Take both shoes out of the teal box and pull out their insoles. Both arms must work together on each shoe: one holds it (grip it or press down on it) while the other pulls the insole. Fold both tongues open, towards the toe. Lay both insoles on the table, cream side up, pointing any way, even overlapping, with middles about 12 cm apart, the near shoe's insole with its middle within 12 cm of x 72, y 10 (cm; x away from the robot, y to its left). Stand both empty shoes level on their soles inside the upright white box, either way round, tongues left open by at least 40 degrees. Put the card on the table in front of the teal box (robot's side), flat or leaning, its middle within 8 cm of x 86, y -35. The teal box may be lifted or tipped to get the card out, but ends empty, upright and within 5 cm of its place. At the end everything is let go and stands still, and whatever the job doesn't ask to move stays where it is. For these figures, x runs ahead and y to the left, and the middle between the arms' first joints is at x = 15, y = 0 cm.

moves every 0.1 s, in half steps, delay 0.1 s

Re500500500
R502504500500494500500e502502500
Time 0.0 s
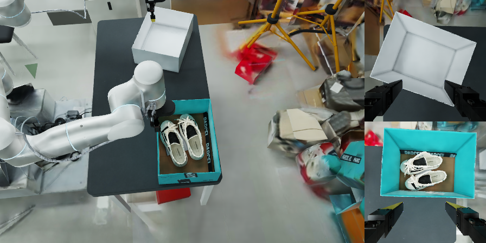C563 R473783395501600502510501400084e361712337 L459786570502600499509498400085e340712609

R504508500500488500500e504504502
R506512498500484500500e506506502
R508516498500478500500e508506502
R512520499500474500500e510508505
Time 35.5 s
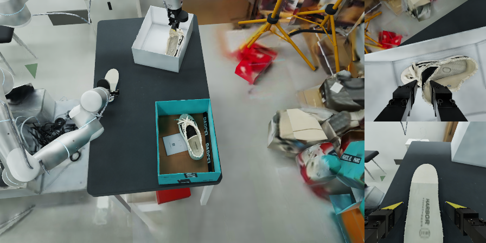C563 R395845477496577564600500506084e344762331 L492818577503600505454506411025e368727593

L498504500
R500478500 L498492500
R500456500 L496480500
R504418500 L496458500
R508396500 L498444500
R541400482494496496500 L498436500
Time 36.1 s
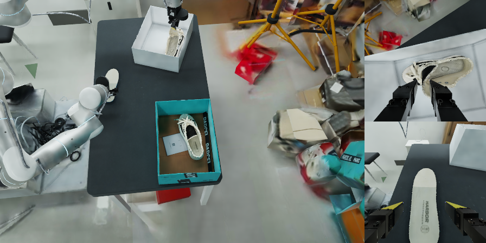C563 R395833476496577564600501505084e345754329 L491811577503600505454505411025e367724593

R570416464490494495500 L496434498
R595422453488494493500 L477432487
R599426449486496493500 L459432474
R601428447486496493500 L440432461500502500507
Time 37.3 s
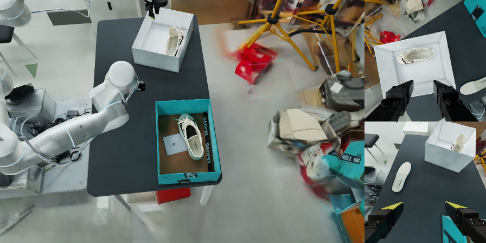C563 R444794445494592538598499517084e357715334 L460773556502600504455504411041e345702603

R584442458490498495500 L440446465
R551464477494500496500 L463470480
R522482495 L486488493
L494500502
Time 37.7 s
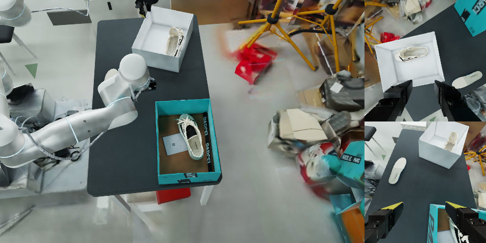C563 R454787440496594534598498518084e361710337 L453766551503600504455505411044e340699605

L496502504
L496502504
L496502502
L496502502
L496502502
L496502502
L496502502
L498502504
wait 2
R506504496e504500502
R529516487496500500500e515504511
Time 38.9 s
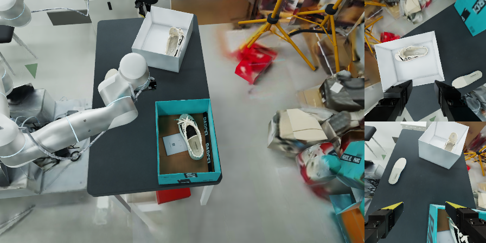C563 R455787440496594534598498518084e362710338 L453766551503600505455505411044e340698605

R560532471494500500500e533508522
R588548458492498498500e548512533
R609560443488498497500e558516541
R622568432484500499500e567520552
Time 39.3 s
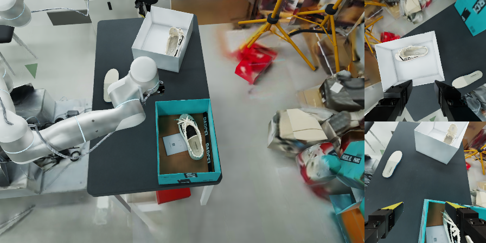C563 R469795433497596528597497522084e370711344 L453766552503600505455506411044e340698605

R628570426484500497500e571520562
R628568420482498497500e571520568
R623564414480498497500e568522572
R616554418480498497500e564522573
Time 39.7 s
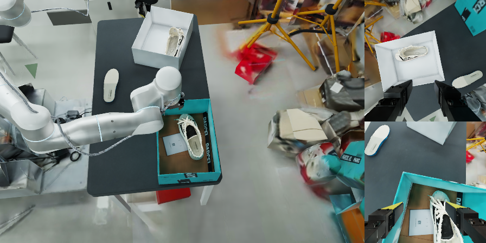C563 R493807419498599516596498527084e382715355 L453766552503600505455506411044e340698605

R602542421480498497500e558520573
R588530430480498497500e549516569
R571518442484498497500e539514558
R554510457488500497500e528510545
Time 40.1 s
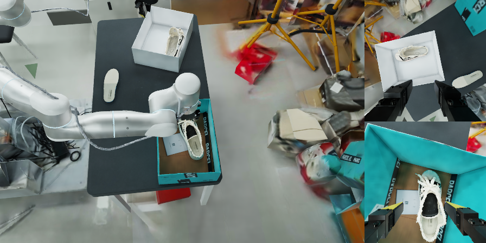C563 R508813407499600505595499530084e391717366 L453766552503600505455506411044e340698605

R534506470492502498500e517506527
R513504485e505504510
R502502492
R502502496
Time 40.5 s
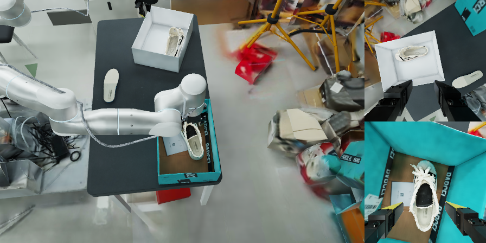C563 R514814403500600500595500530084e394719372 L453766552503600505455506411044e340698605

hold
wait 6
R500504498
R500510498
R500520496
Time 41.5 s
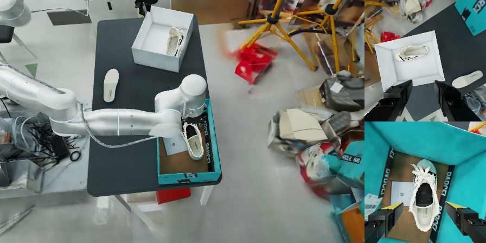C563 R514815403500600500595500530084e395719372 L453766552503600505455506411044e340698605

R500528496
R500520498
R500518498
R500522498
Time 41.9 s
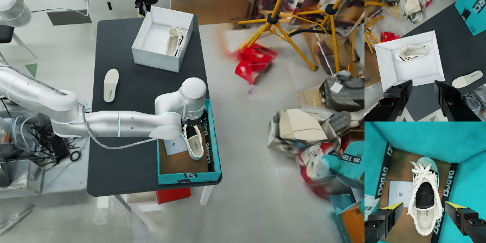C563 R514819402500600500595500530084e395722372 L453766552503600505455506411044e340698605

R498528498
R500528498
R500528500
R500528500
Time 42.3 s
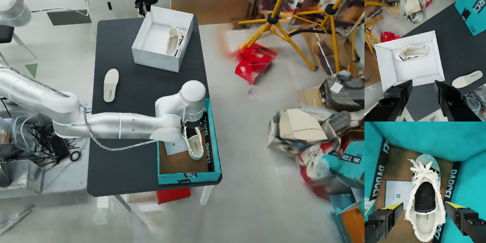C563 R514824402500600500595500530084e395725372 L453766552503600505455506411044e340698605

R500524498
R500520498
R502512498500500500460
R500504500500500500460
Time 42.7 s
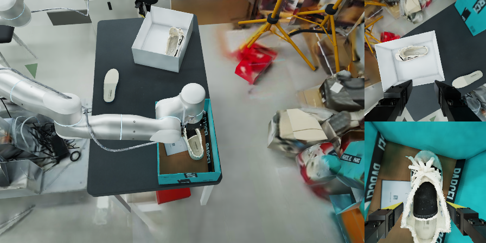C563 R514829402500600500595500530078e396727372 L453766552503600505455506411044e340698605

R500500500500500500460
R500500498500500500460
R500500500500500500460
R500482500
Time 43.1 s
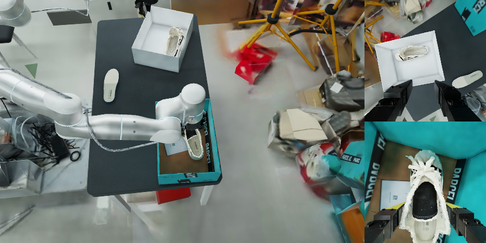C563 R514829402500600500595500530072e396727372 L453766552503600505455506411044e340698605

R500462500
R502428502
R504406502
R506390504
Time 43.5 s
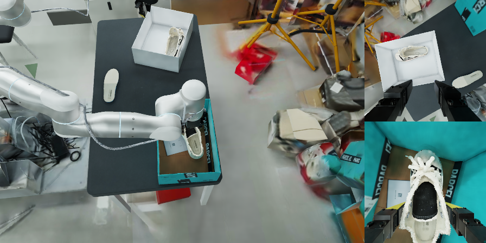C563 R513820401499600499595501531072e395722372 L453766552503600505455506411044e340698605

R504384506
R506378508
R506374506
R497378516502502498490
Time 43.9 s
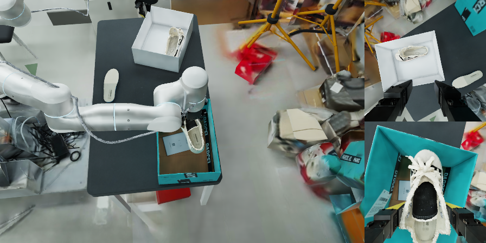C563 R513799401499600499595501530072e393710372 L453766552503600505455506411044e340698605

R487386523502504498490
R468400542502506496490
R453412556502508496490
R434424569502506500490
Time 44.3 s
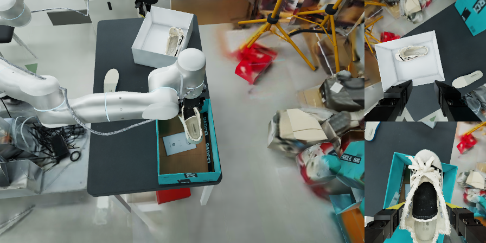C563 R509779406500600500597500525072e389699371 L453766552503600505455506411044e340698605

R428430576500508500490
R424432578500508498490
R424432578502506498490
R422432576502506500490
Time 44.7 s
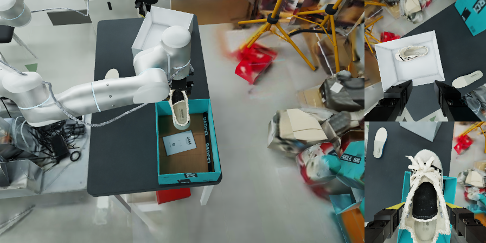C563 R495767419500600500599500517072e382689368 L453766552503600505455506411044e340698605

R424430574500508500490
R424430576500508498490
R426430576500508498490
R424430576502508498490
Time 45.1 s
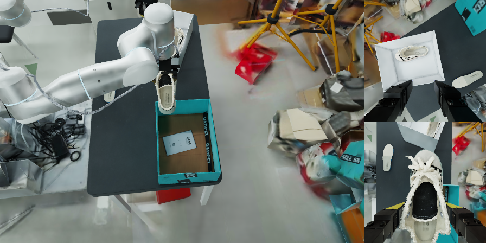C563 R478753435499600500600501507072e375680366 L453766552503600505455506411044e340698605

R426430576502508498490
R431436567500506498490
R441442559500504498490
R464466536
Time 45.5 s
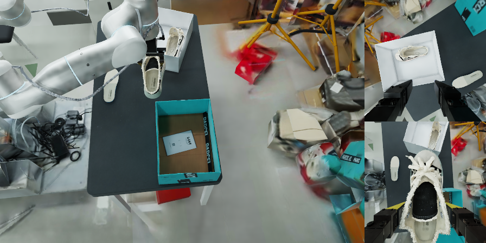C563 R467743446499600500600501501072e371675367 L453766552503600505455506411044e340698605

R487484513
R498494500
R500494500
R500496500
R500496500
R500496500
R500496500
R500496500
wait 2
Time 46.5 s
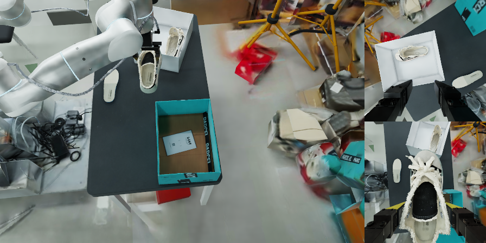C563 R464740449500600500600500501072e370673367 L453766552503600505455506411044e340698605

hold
R502522506498504500490e506504502
R503582522496510500490e524520507
R496666546494514500490e545542512
R466740568492514504490e565562521
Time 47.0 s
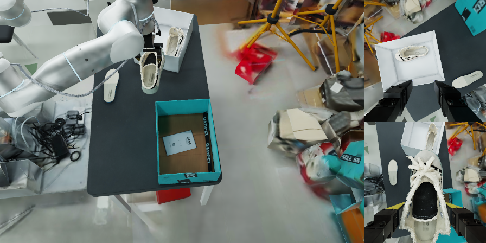C563 R467752454504600500600496491072e374677369 L453766552503600505455506411044e340698605

R425780586492512506490e574574532
R431686557494504508490e547548524
R405678559496500508490e545548526
R396688579504510500490e549558531
